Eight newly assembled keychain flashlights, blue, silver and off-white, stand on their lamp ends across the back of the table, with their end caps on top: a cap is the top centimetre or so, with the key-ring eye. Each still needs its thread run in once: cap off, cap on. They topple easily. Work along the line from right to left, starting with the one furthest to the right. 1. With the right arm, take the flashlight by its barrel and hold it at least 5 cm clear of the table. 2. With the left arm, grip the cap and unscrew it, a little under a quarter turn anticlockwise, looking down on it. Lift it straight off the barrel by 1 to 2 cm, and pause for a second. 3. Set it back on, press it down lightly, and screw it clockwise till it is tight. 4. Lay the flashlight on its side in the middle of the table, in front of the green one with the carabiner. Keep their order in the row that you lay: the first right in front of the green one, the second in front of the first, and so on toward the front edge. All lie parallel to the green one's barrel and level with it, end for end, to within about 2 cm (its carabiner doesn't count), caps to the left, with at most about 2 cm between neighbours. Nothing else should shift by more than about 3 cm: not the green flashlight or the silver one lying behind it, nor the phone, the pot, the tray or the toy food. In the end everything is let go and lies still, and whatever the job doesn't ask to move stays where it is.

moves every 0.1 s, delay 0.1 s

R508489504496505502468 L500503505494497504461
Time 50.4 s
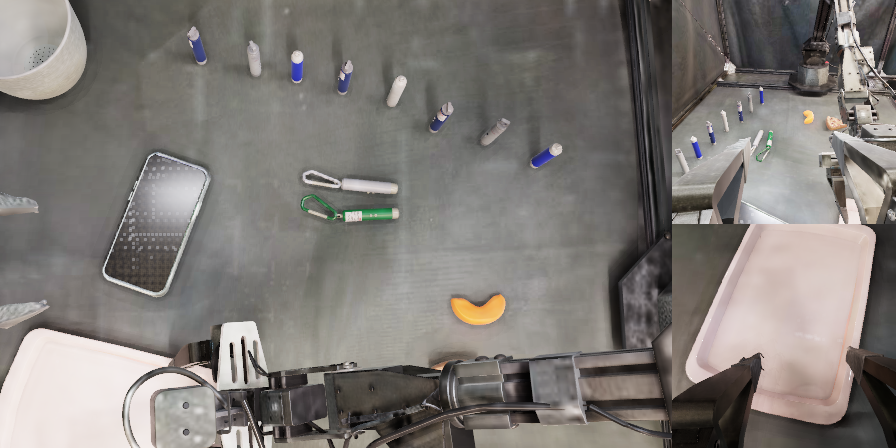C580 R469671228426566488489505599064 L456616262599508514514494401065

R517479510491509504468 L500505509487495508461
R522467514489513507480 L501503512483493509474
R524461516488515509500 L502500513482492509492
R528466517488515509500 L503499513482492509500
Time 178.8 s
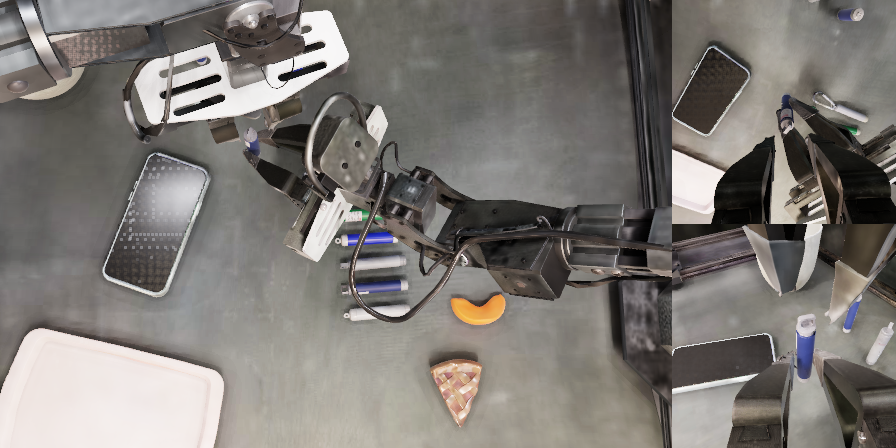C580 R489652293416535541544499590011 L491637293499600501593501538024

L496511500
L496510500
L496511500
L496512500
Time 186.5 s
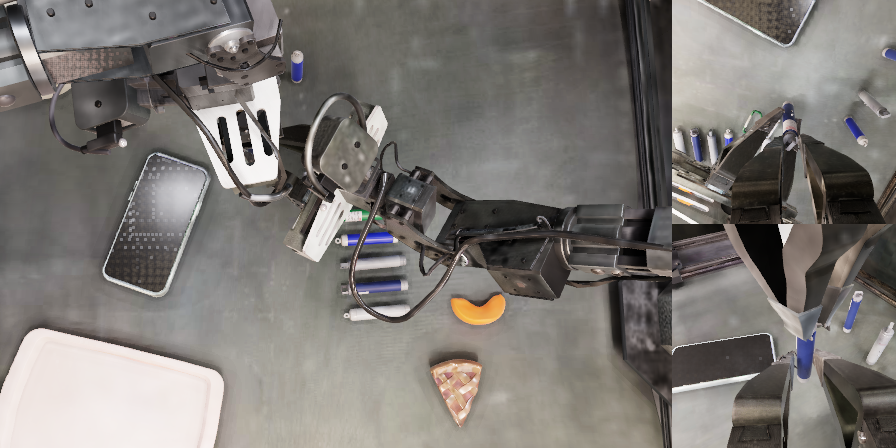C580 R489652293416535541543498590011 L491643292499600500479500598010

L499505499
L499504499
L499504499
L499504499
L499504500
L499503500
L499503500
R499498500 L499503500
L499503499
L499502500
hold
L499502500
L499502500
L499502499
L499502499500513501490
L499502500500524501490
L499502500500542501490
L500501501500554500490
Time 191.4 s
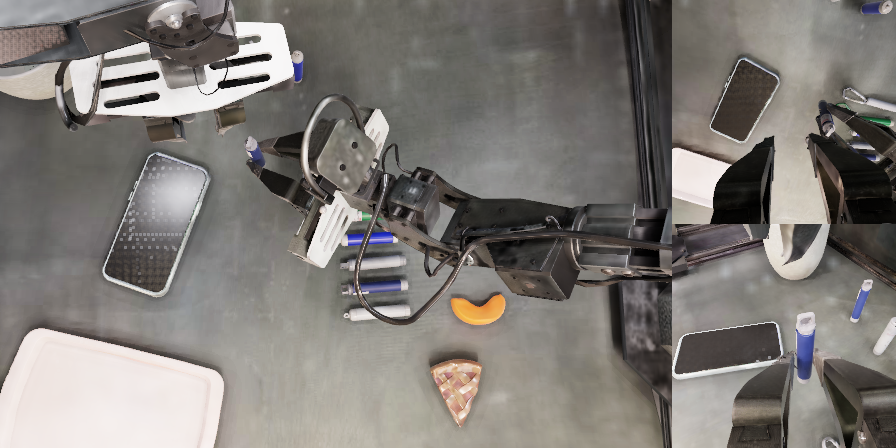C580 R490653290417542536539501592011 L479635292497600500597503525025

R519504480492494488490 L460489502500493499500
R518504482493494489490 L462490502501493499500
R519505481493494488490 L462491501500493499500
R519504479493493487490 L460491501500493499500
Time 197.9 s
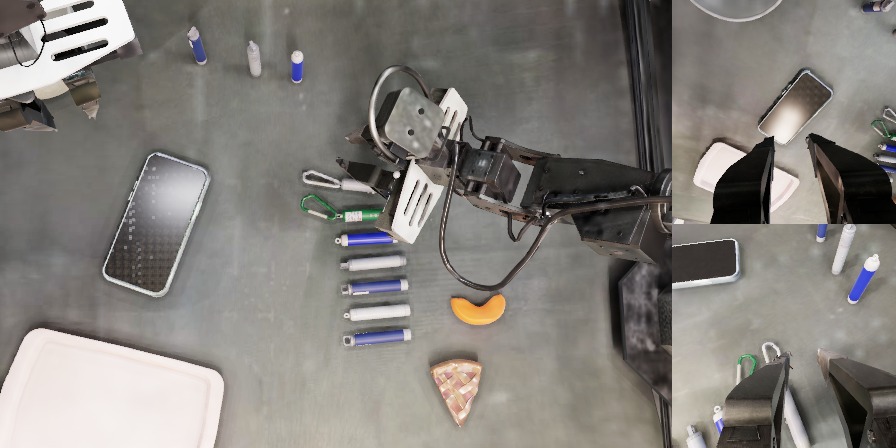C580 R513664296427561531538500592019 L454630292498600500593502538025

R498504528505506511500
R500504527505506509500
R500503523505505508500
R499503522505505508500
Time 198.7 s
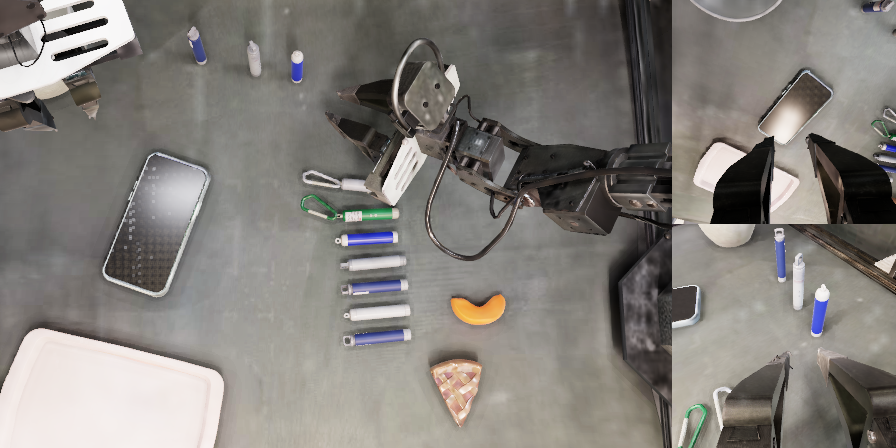C580 R510665309420542543547500588019 L454630292498600500593502538025

R500499512502502504500
R499499513503502505500
R499499514503503505500
R499499512503503504500
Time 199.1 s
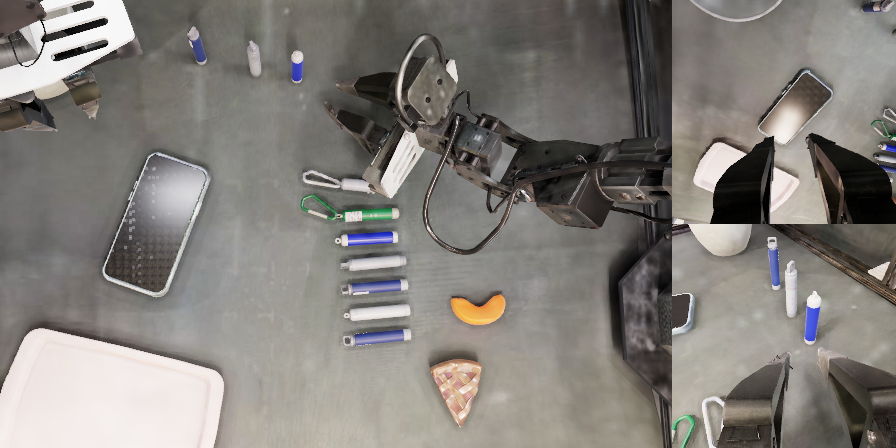C580 R510665312419538545548500588019 L454630292498600500593502538025

R500498509502502502500
R501498506
R501498506
R501498506
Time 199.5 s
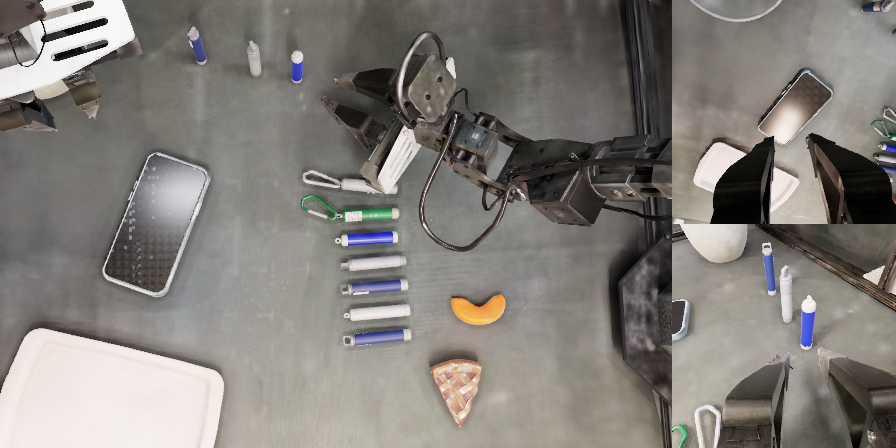C580 R509665313419536546549500587019 L454630292498600500593502538025

R502499505
R502499504
R501500502
hold
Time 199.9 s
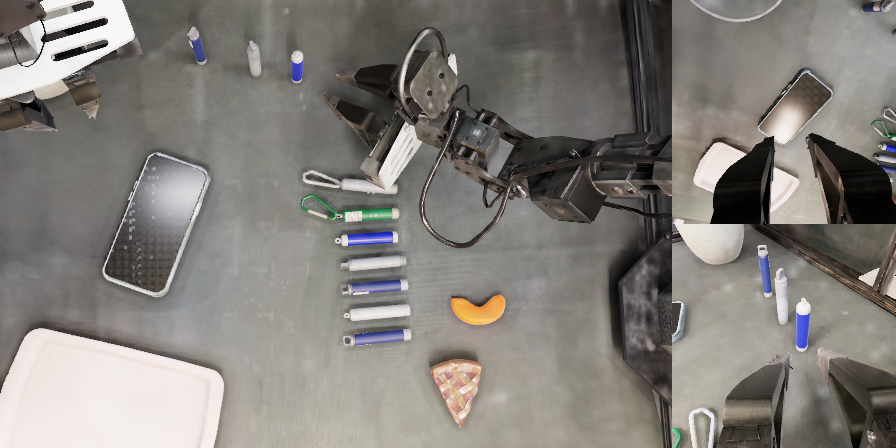C580 R510665314419536547550499586019 L454630292498600500593502538025

hold
hold
hold
R492506505500500500513
R486510510500500501513
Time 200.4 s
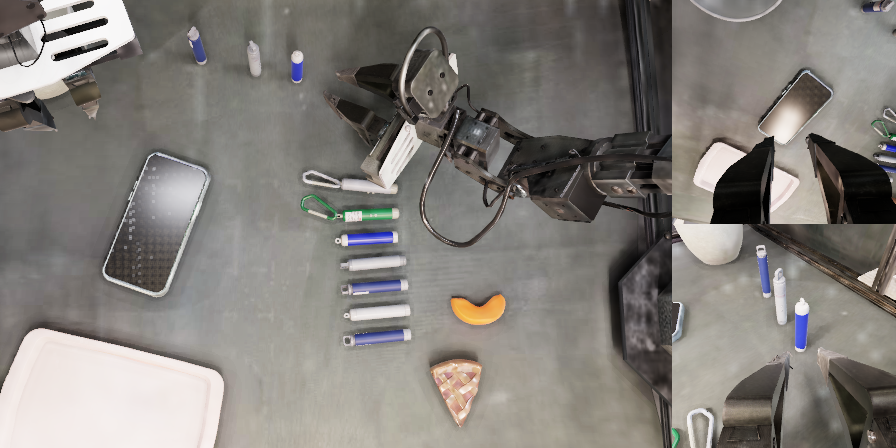C580 R509665315419535547550499586021 L454630292498600500593502538025

R486509510500500501508
R487507508
R488505507
R489504507
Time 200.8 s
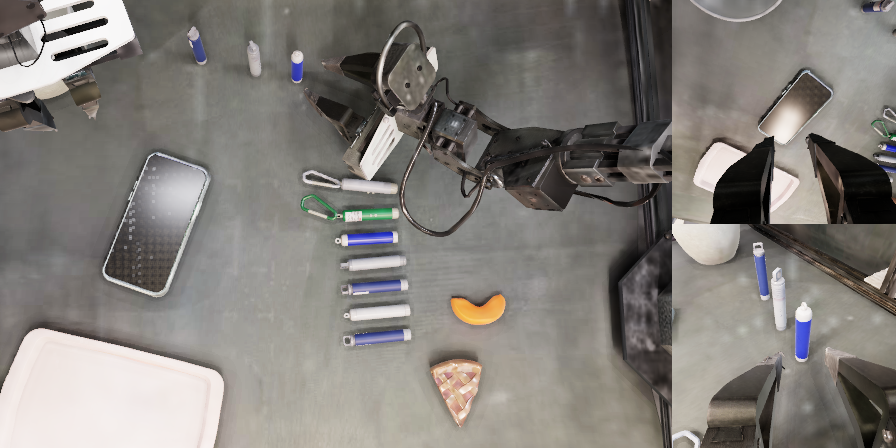C580 R505668318419535547550499587031 L454630292498600500593502538025

R491503506
R493502505
R493502504
R493501504
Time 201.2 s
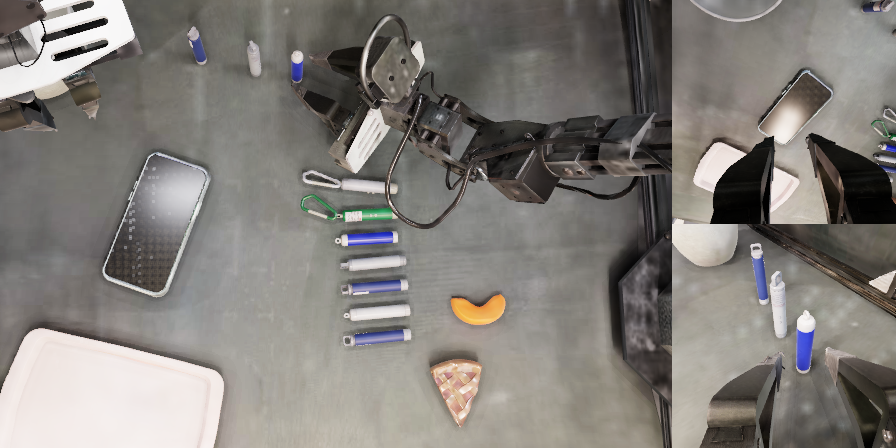C580 R502670320419535547550499587031 L454630292498600500593502538025

R493501504
R494500504
R496500502
hold
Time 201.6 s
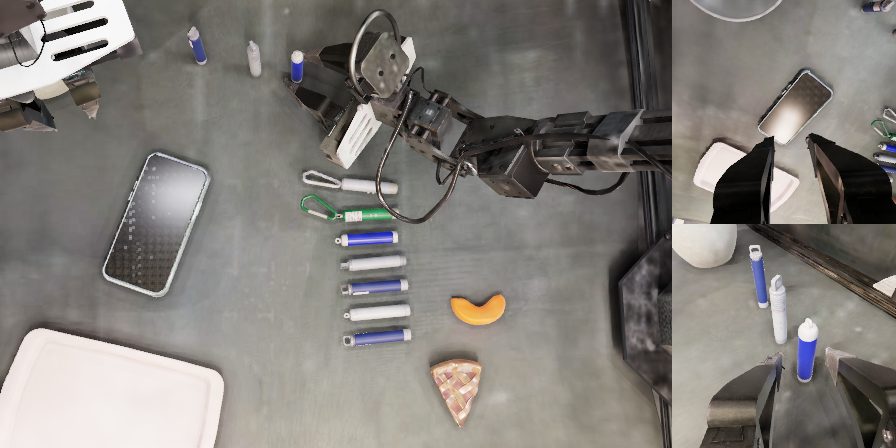C580 R500670321419535547550499587031 L454630292498600500593502538025

hold
hold
hold
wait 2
R499498500
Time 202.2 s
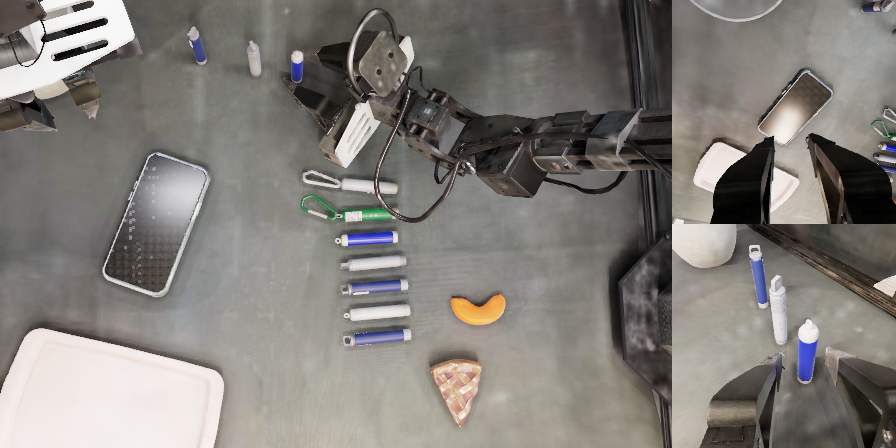C580 R499670321419535547550499587031 L454630292498600500593502538025

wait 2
R501499501500500500469
R500499500500500500469
R500499500500500500482
R500499501500500500488
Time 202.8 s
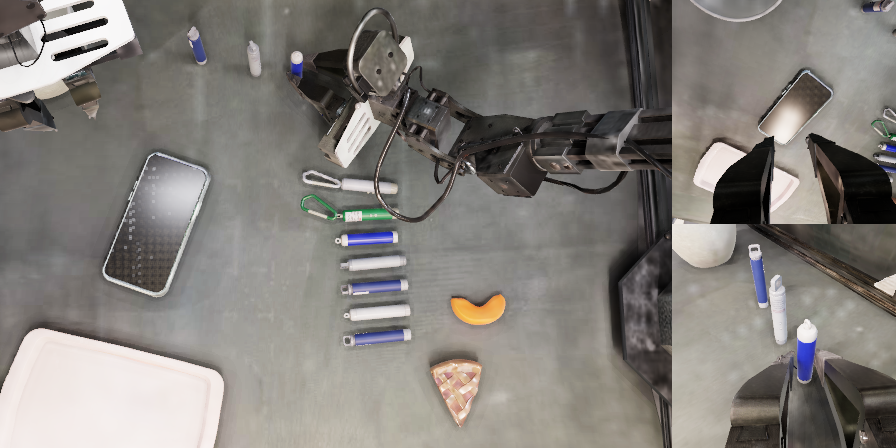C580 R499671321419535547550500587012 L454630292498600500593502538025

R500499500500500500488
R500498501500500500488
R501492500
R500485501
R498475496502501502490 L515502499
R498469491503502502490 L530504499
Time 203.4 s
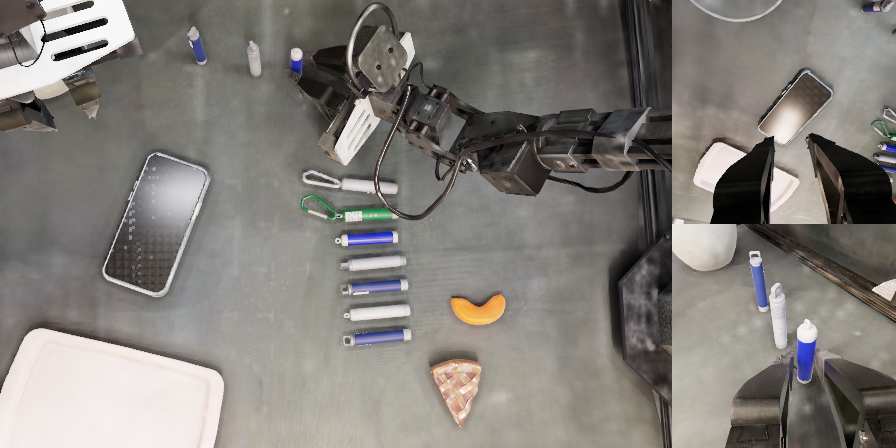C580 R499668322419535547551500586012 L455630292498600500592502538025

R498475490503501501490 L530505499
R493480476501498501490 L532505498
R490484467500497500490 L534505499
R489485464500496499490 L533506499
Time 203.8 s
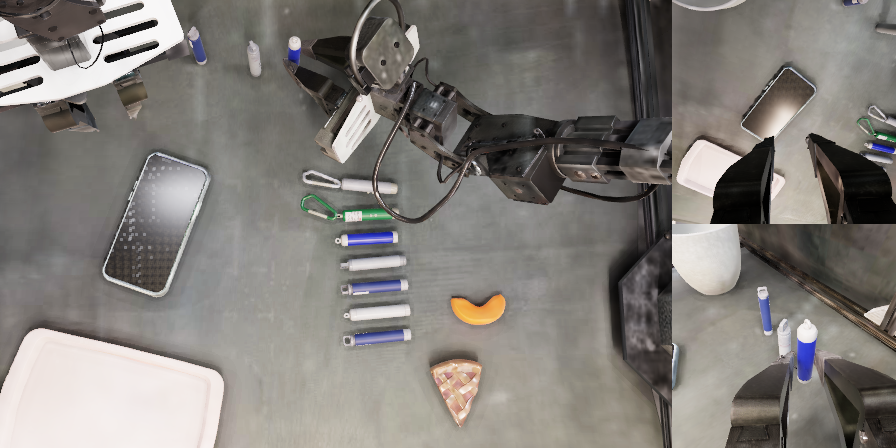C580 R498659319420532550552499585012 L464631292498600500592502539025

R488489460500495498490 L534506498
R487491459499495498490 L536506498
R488495461499496498490 L533506498
R489496462499496499490 L531506497
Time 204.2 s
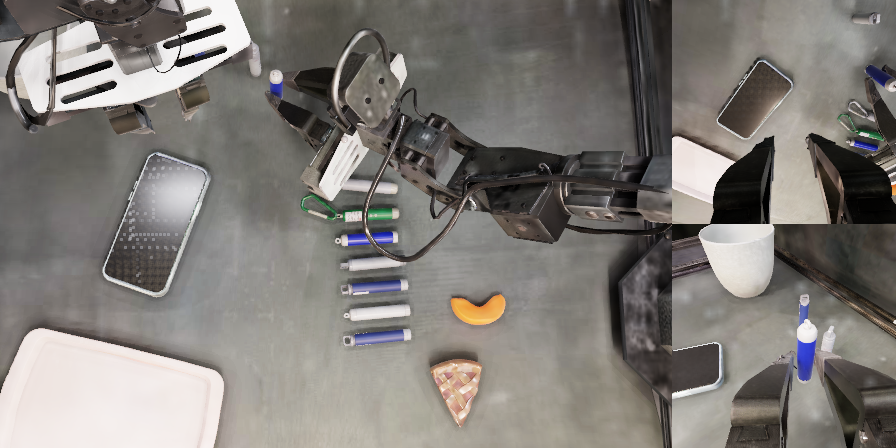C580 R493654308418533546549498587012 L475633293498600500592502539025

R490496466499496499490 L528506497
R492496470499496499490 L525506498
R492496474499496499490 L521504498
R493496478499497499490 L517503498
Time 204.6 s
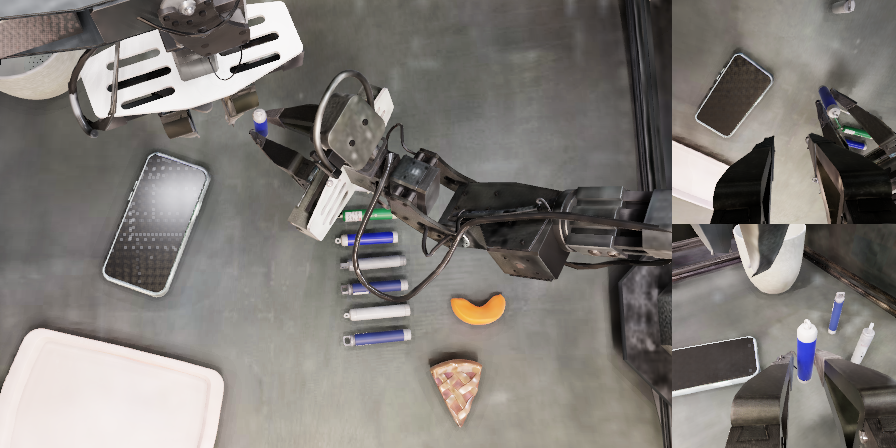C580 R490653298417534543545499589012 L483635293497600500592502539025

R496497485 L511502497
R497496491 L511502497
R497496495 L511503498
R497497495 L512503498
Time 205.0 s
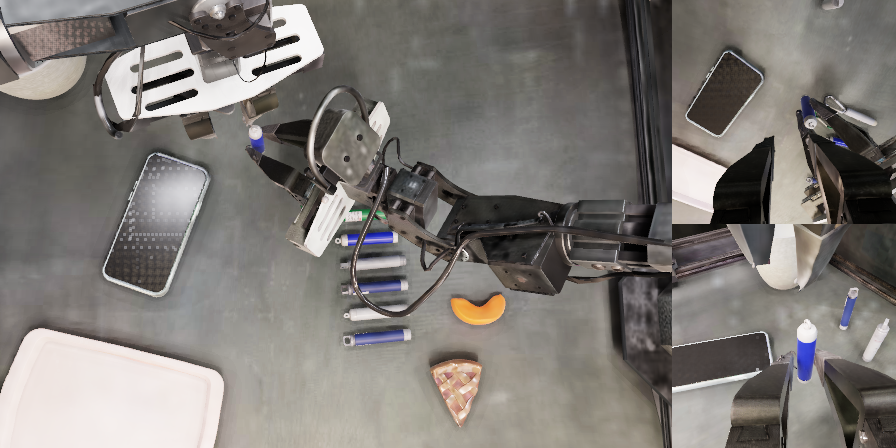C580 R490653294417536542544500590012 L487636293497600500592502539025

R497497495 L512502497
R497497495 L512502497
R498497497 L512502496
R499498499 L509502497
